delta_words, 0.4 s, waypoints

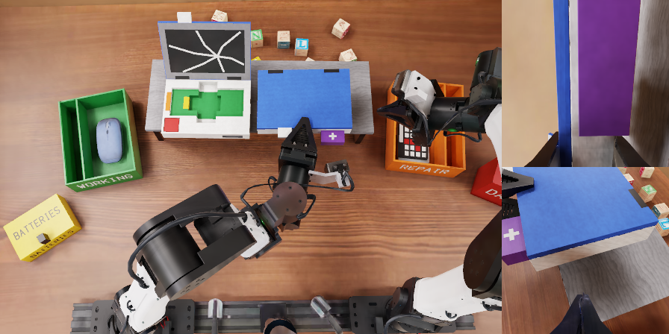R 236 717 341, -74 59 32, 35 -8 93, 0. L 91 751 324, 25 -1 97, 4 100 -1, 31. Camera 902, -2 95 31, 100 2 0

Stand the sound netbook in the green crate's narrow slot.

R left 10 down 2 near 2 tipaway 2 cw 1 tipright 1 L left 93 up 96 near 24 tipnear 12 ccw 21 tipright 14 close 31
